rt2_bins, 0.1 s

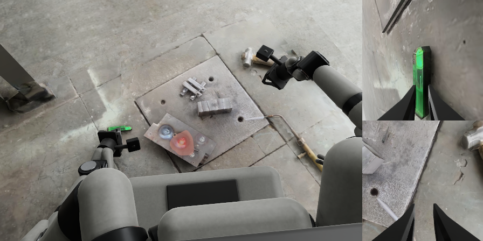R 504 -284 136, 27 28 -92, 73 -68 0, 21. L 404 271 14, 75 -21 -63, -65 -3 -76, 14. Camera 28 69 985, 38 -4 -92, -10 -100 0

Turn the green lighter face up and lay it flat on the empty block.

0 128 128 128 128 128 128 192 128 128 128 128 128 128 213
